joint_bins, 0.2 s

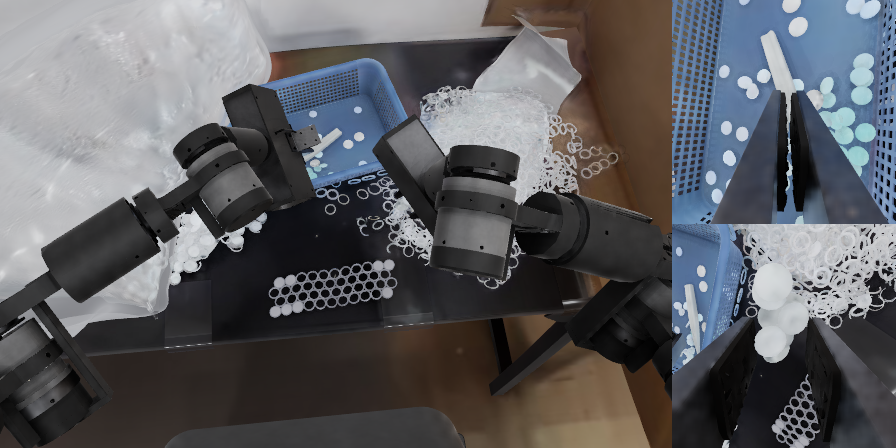R joints 159 -96 27 90 43 -111 -46, 439 -142 136, 38 4 -93, -79 -50 -35, 24. L joints -136 -110 151 -55 -16 62 15, 580 -7 57, 47 -35 -81, -88 -28 -38, 1. Camera 66 -6 868, 43 -4 -90, -10 -100 0

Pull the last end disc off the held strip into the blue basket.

142 126 127 95 138 118 72 0 129 127 128 132 129 124 129 0
